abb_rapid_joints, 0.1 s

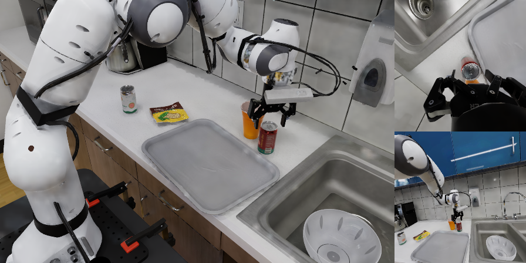R joints -21 32 12 -100 -7 131 -64, 653 -116 98, -1 1 -100, -82 57 1, 88. Camera -140 -603 724, 56 59 -58, 72 -69 0
MoveAbsJ [-20.8,31.6,12.1,-100.1,-7.2,130.8,-63.6], vmax, fine, tool0;
g_MoveTo 87.8;

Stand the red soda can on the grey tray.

MoveAbsJ [-20.1,33.6,11.5,-100.2,-8.2,133.1,-62.5], vmax, fine, tool0;
g_MoveTo 87.6;
